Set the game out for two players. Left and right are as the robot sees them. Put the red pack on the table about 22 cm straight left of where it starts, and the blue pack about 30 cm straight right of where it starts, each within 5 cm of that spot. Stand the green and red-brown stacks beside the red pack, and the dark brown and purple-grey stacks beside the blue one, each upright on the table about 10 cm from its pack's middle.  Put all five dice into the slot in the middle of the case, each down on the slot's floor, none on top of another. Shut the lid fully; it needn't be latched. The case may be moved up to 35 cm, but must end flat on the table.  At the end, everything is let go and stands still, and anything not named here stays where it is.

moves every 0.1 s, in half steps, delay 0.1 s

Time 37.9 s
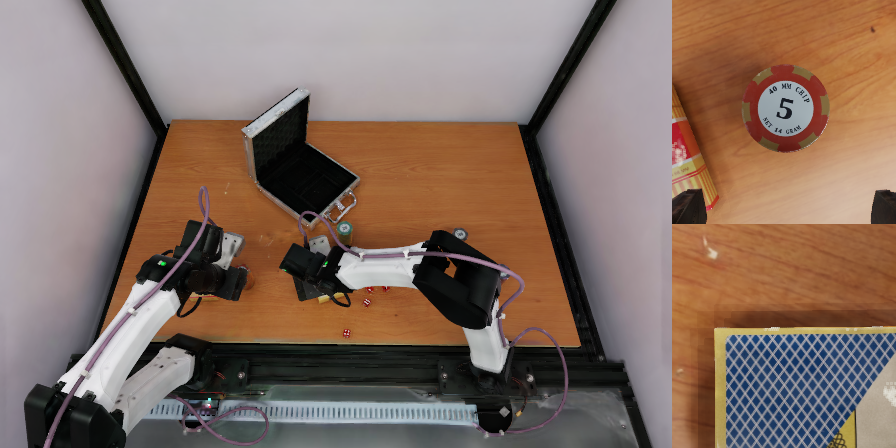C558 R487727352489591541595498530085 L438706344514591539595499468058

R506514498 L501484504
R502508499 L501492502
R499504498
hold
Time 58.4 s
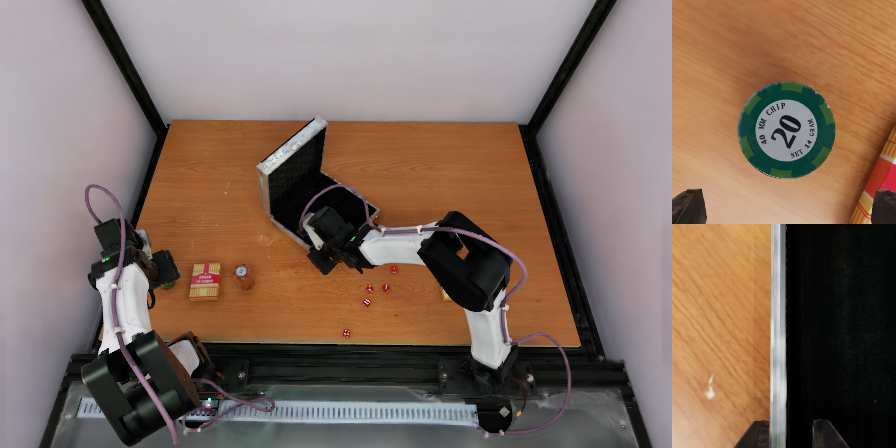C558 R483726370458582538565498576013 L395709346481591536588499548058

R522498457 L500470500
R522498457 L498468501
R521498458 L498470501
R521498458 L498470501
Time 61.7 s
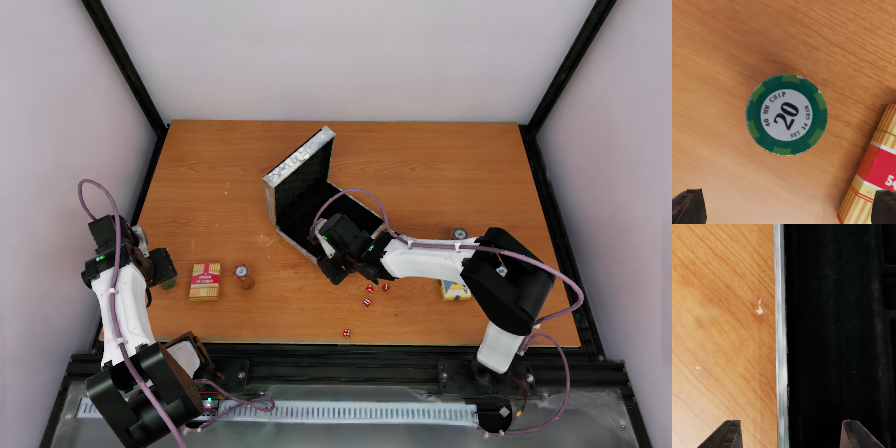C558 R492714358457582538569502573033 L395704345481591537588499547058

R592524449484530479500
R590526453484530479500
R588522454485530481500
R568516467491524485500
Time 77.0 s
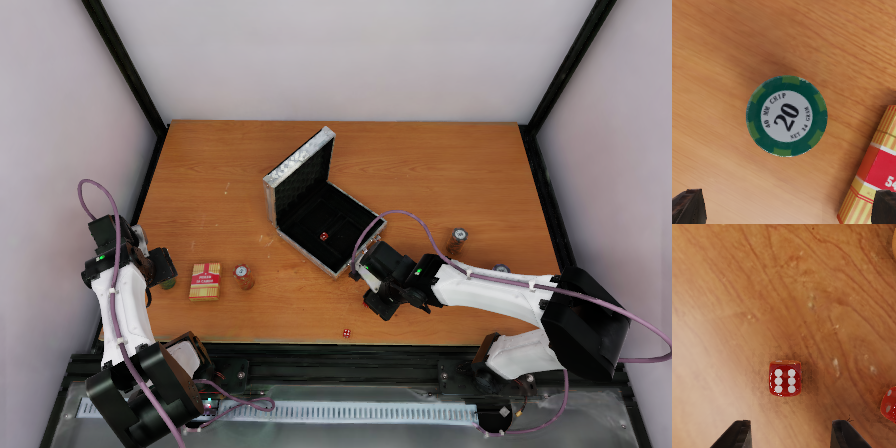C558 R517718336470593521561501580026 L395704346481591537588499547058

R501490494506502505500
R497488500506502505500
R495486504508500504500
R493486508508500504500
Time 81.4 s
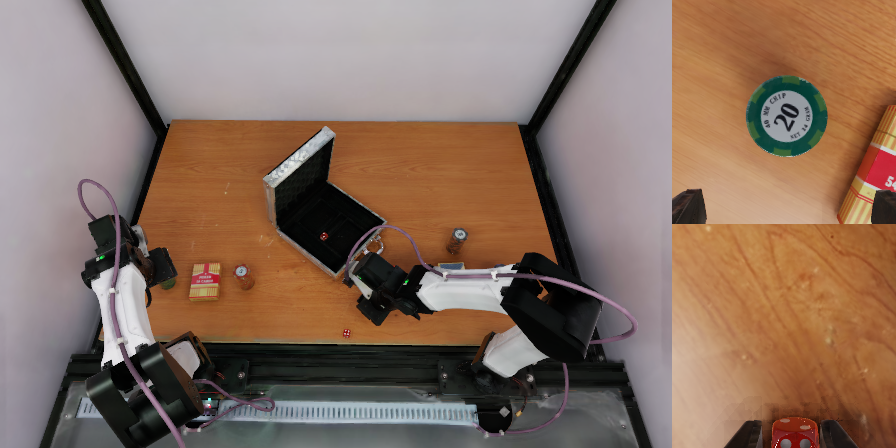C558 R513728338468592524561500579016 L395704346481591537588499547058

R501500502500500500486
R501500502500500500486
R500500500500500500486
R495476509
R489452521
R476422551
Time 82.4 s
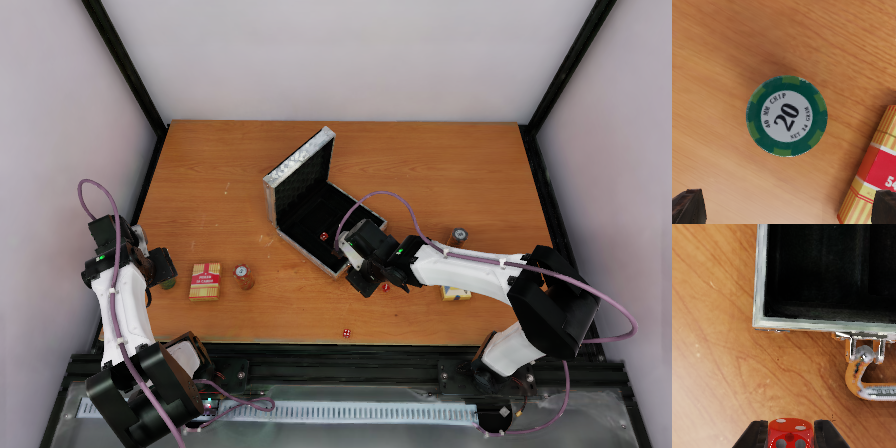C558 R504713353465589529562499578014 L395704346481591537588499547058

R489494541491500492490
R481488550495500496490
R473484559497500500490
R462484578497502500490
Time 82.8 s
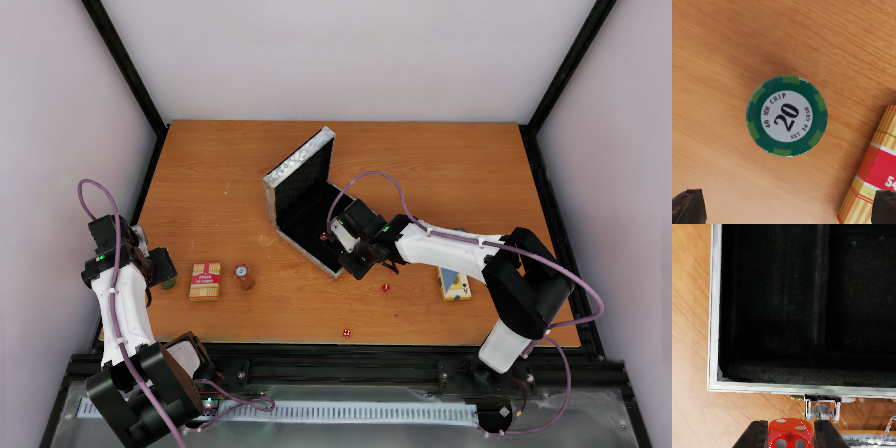C558 R502714361469591526563499578014 L395704346481591537588499547058

R471488561
R474492558499502498490
R473492556
R466490570497502500490
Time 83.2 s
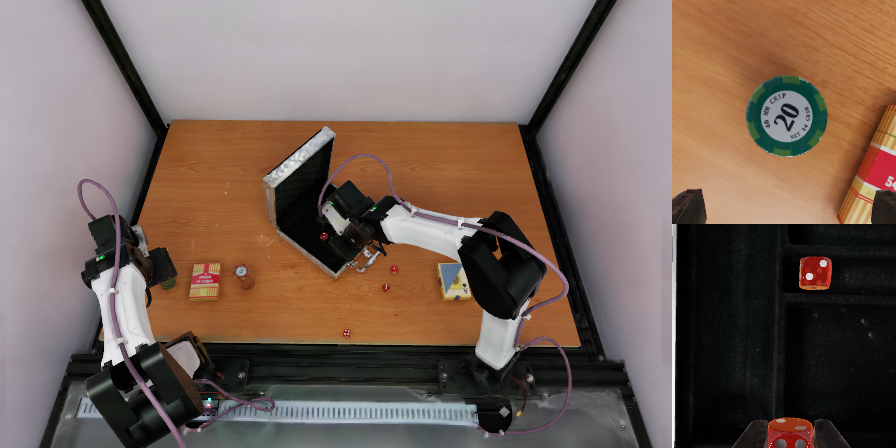C558 R497714371469591527564499577014 L395704346481591537588499547058

R472492562
R481500548497504500490
R487506533
R485508529
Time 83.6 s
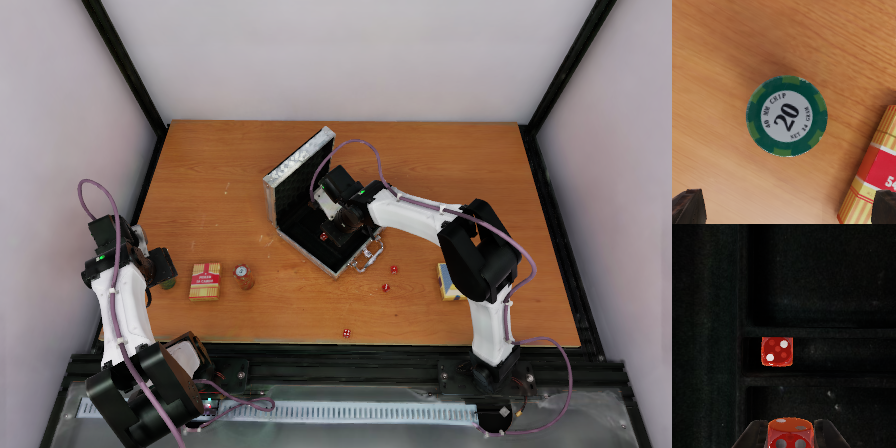C558 R493716380470591527565499576014 L395704346481591537588499547058

R486508528
R490502526
R490496523
R489494521
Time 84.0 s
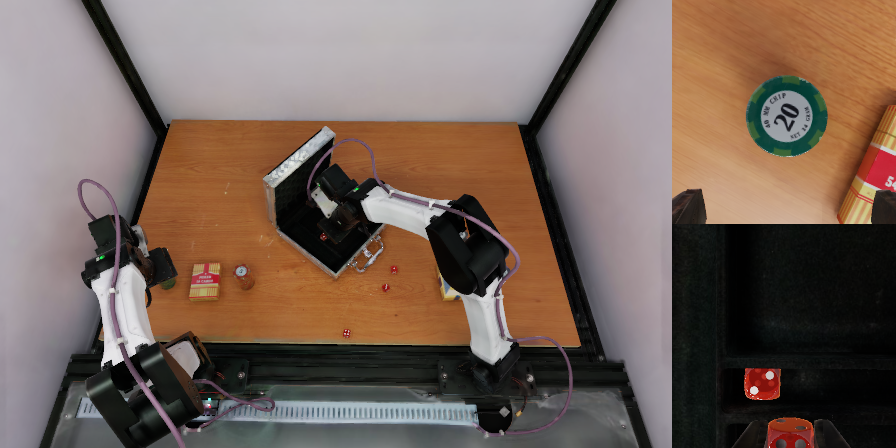C558 R491720383471592526566499576014 L395704346481591537588499547058

R487494523
R487496523
R489496521
R492492516
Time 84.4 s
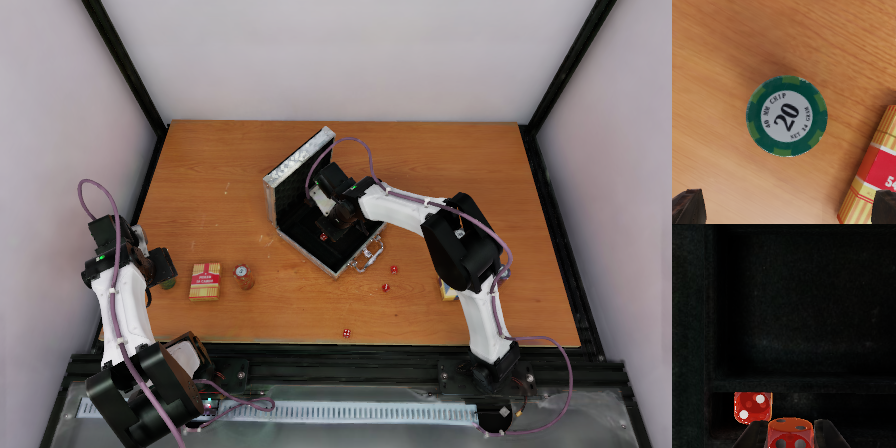C558 R490721385471592526565499576014 L395704346481591537588499547058

R494486512
R496484511
R495482509
R495484509
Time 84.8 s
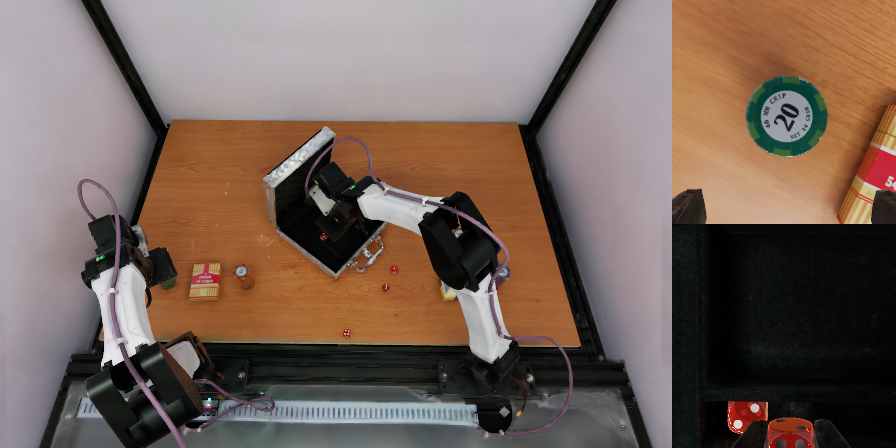C558 R490721386471592526565499576014 L395704346481591537588499547058

R496486508
R500494503
hold
R502502496
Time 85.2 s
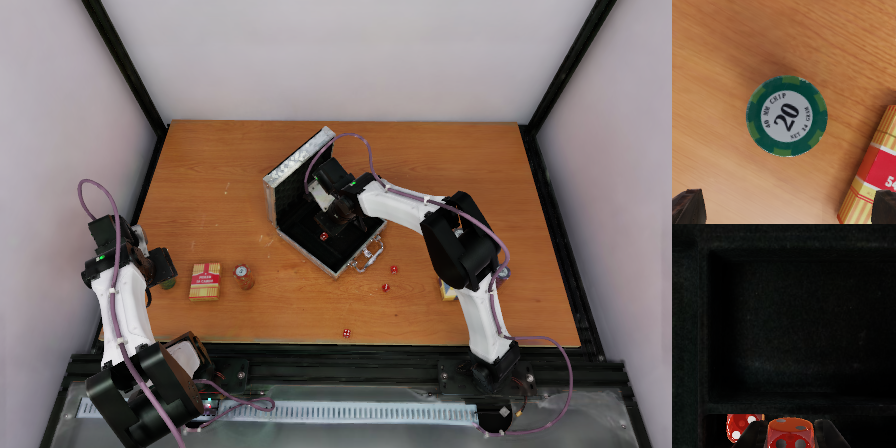C558 R489719387469591527566500575014 L395704346481591537588499547058

hold
hold
hold
hold
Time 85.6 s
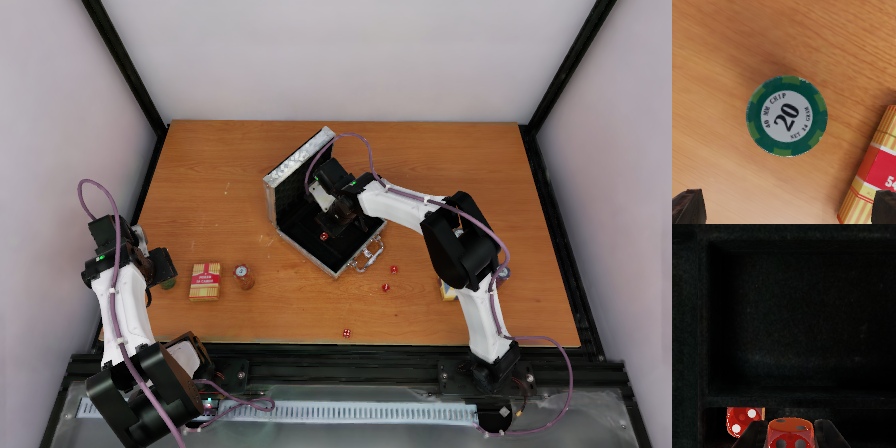C558 R490719387470592526566500575014 L395704346481591537588499547058

R498504501
R500508500499502498490
R500512500
R500514500
R502512499499502498490
R502512499
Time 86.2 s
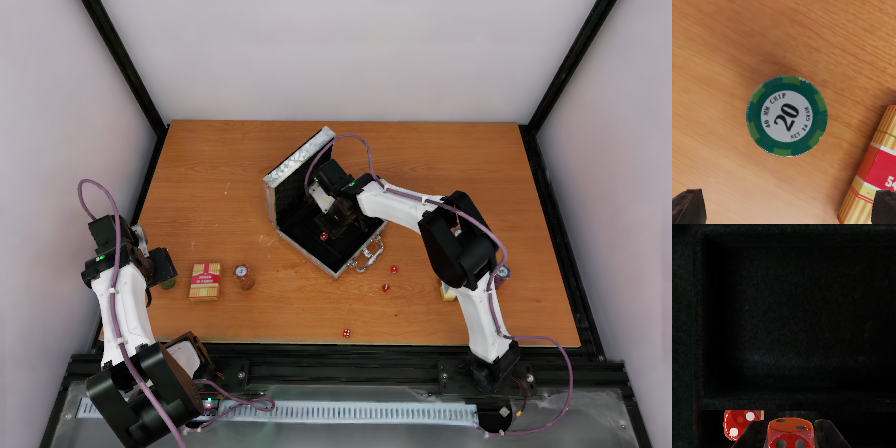C558 R490721387471592525566500575014 L395704346481591537588499547058

R502514499499502498490
R502516499
R502518499498502497490
R502516499
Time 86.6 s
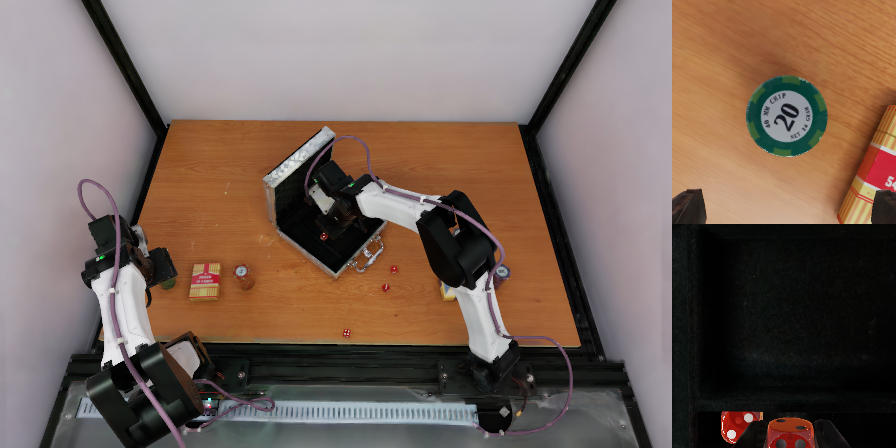C558 R490723387472593524566500575014 L395704346481591537588499547058

R502510499
R502504499
hold
hold
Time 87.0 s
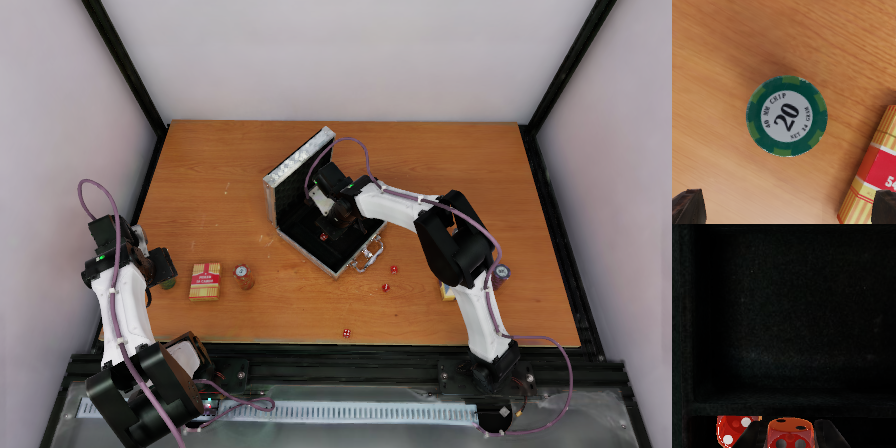C558 R490724387472593524566500575014 L395704346481591537588499547058

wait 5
R502502499500500500514
R502502499500500500513
R502502499500500500512
hold
hold
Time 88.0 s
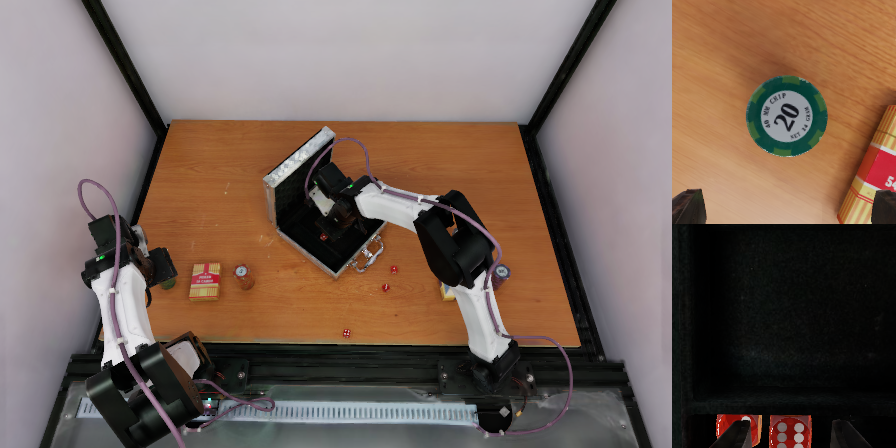C558 R490724386472593523566501575026 L395704346481591537588499547058

hold
R498486501
R498474501
R515456483500504500500
R532438463500506500500
R550434444501512502500
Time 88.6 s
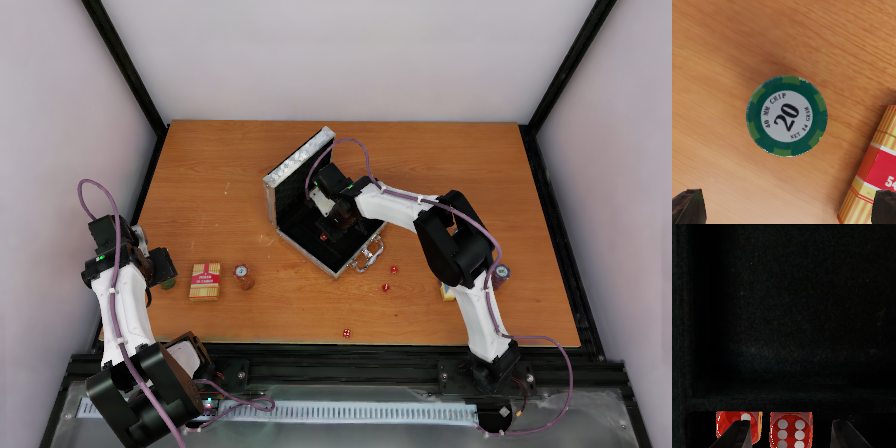C558 R491724385473593523566501575026 L395704346481591537588499547058

R563438428503518500500
R558452435504518502500
R551466438504520502500
R547476440505520504500
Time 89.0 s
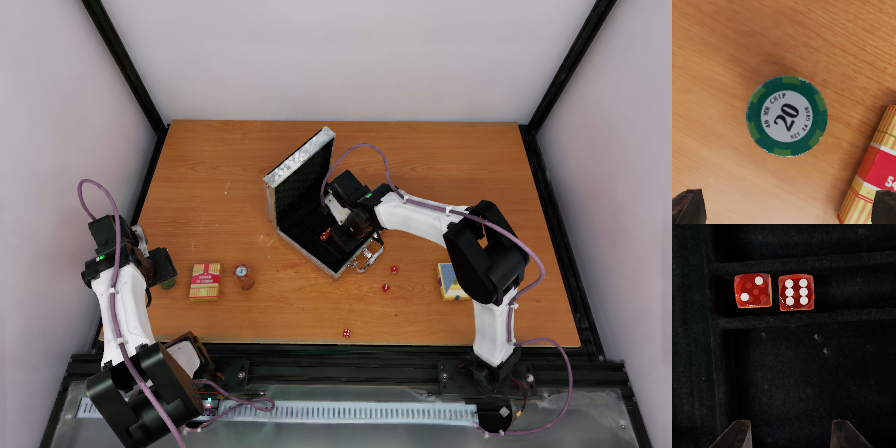C558 R501718375475594524571501570026 L395704346481591537588499547058

R547478443508520504500
R547476443509520505500
R545474444512522506500
R544476448509522505500
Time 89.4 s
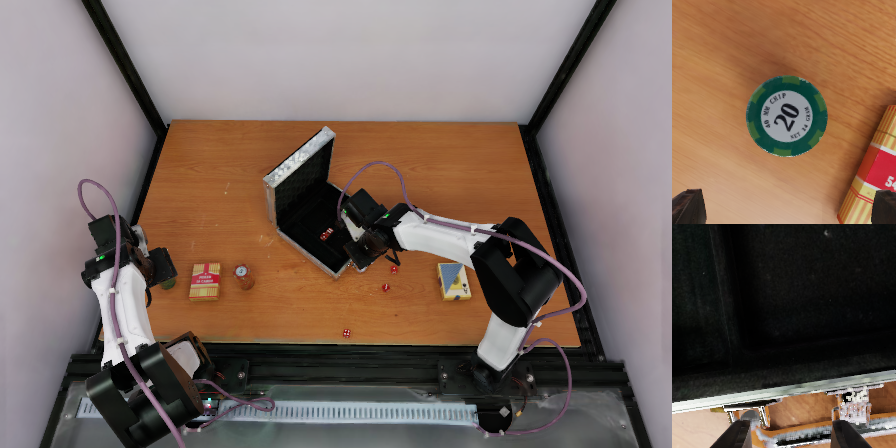C558 R511717363478594527578501562026 L395704346481591537588499547058

R547480446508522504500
R548484448508522504500
R548488448507522502500
R535488463507516502500
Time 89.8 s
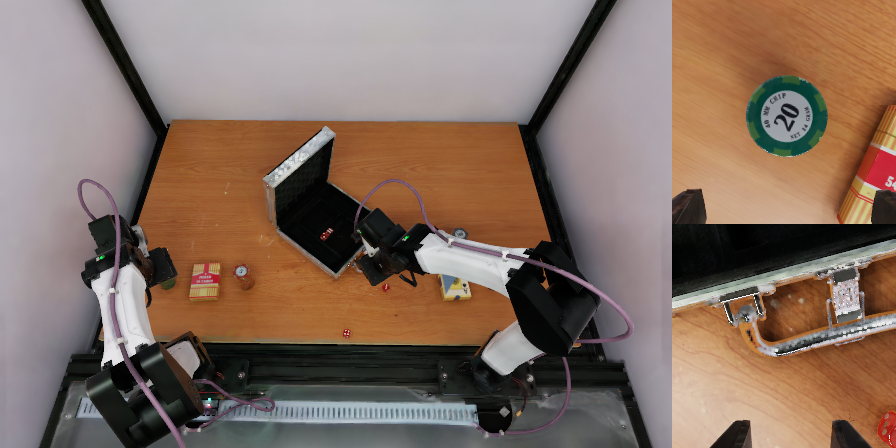C558 R519716353479593531584501555026 L395704346481591537588499547058

R528492474507514502500
R527500476504512499500
R528506474504512499500
R521500478504510499500
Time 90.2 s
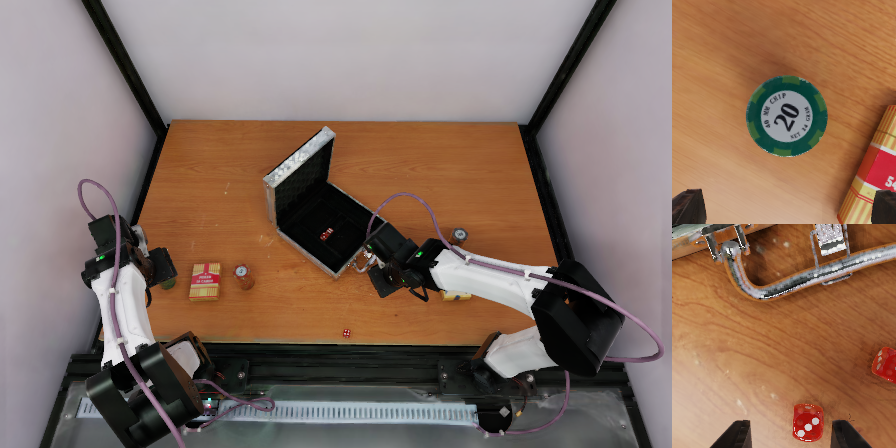C558 R523717348480592533587501550026 L395704346481591537588499547058

R516498485506508501500
R514496489506506501500
R514498489504506499500
R514498489504506499500
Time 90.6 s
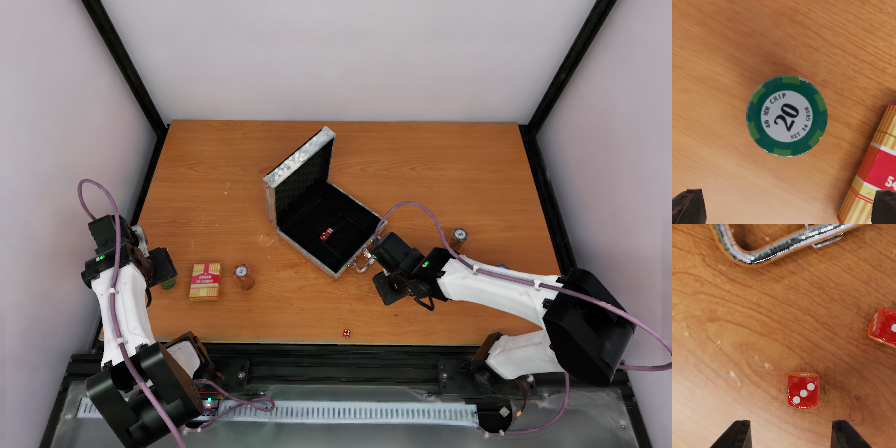C558 R525717345481592534588501547026 L395704346481591537588499547058

R513496490506504498500
R511498491504504499500
R508496497
R506494501
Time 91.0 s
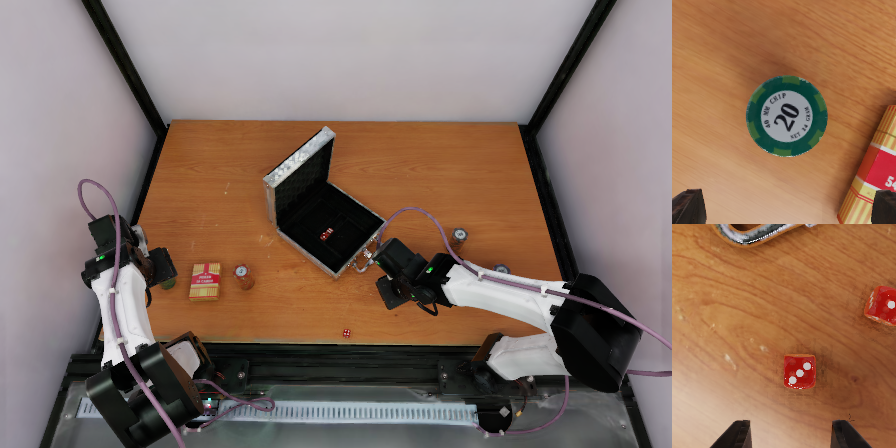C558 R527718343481592535589501546026 L395704346481591537588499547058

R504494502
R504494502
R504494502
R503496500
hold
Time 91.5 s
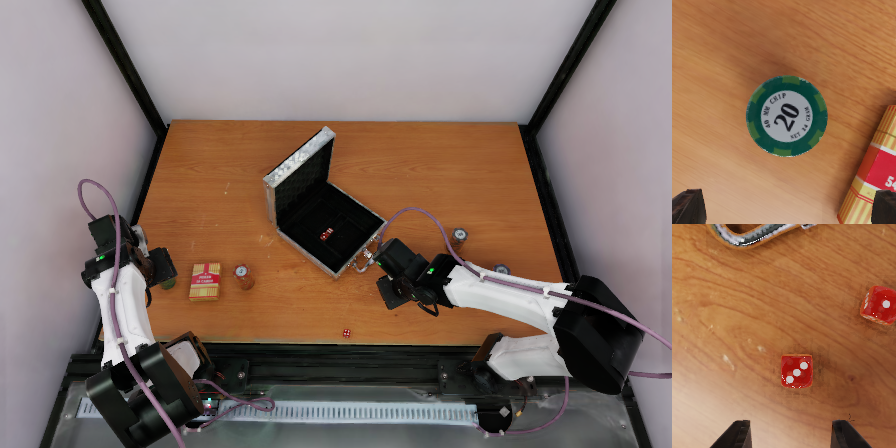C558 R527717343481591536589501545026 L395704346481591537588499547058

hold
hold
hold
hold
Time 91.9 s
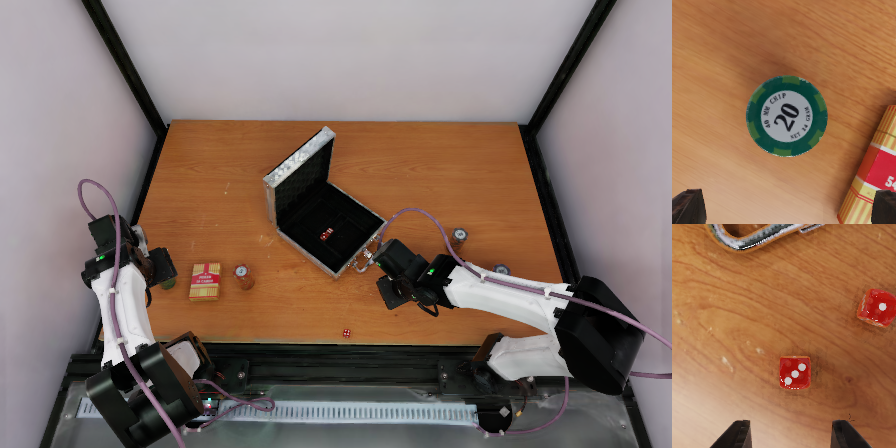C558 R527717344481591537589500545026 L395704346481591537588499547058

R499520506499500498507
R497534512499500498507
R494544518499500498505
R490542523
R486532524
